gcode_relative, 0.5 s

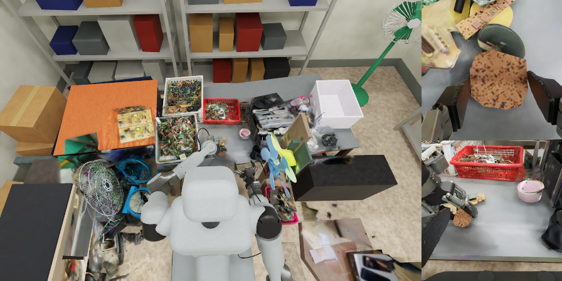R 412 -206 178, 94 14 -30, 14 -99 -1, 100. L 562 -88 22, 34 -31 -89, -1 -95 33, 55. Camera -154 -2 1408, 51 0 -86, -2 -100 -1

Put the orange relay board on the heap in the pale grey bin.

T2 G91 G1 X-0.9 Y5.7 Z19.4 A0.4 B0.1 C0.3 S14.6
